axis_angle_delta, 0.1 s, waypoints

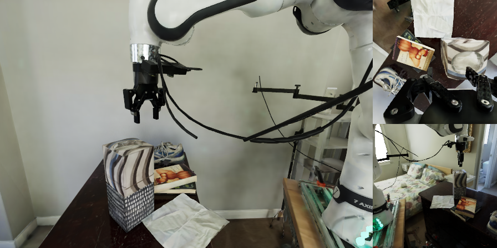R 634 117 336, 1 -2 -100, 34 94 -1, 70. Camera 327 574 477, 34 -90 -27, -93 -36 5

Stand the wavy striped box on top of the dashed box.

position: -6.5 -0.9 2.4; rotation: 0.61 0.47 0.63 1.5; gripper: 8.9
